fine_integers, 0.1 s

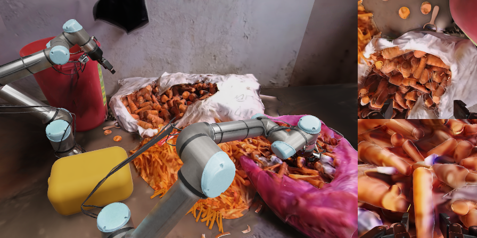R 816 -623 185, 37 -3 -93, 32 -94 15, 48. L 377 375 436, 48 -2 -88, 0 100 -2, 87. Camera -88 -784 982, 52 61 -61, 76 -65 0
81646,-62287,18471,29484,5274,5582,4812,37709,37548,43642,-74,26427,-242,8715

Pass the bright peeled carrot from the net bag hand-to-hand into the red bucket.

81698,-62168,18435,29488,5281,5567,785,37709,37547,43646,-73,26426,-243,8715
